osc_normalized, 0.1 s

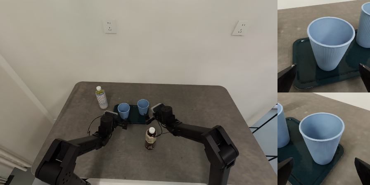R 462 -20 102, 71 54 -46, 60 -80 -2, 89. L 411 187 95, 85 -24 -47, -27 -96 0, 89. Camera -57 40 840, 68 2 -73, 4 -100 0

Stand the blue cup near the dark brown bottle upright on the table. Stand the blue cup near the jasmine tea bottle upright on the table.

[0.001, -0.001, 0.002, 0.000, 0.000, 0.000, -1.00, 0.000, 0.000, 0.000, 0.000, 0.000, 0.000, -1.00]
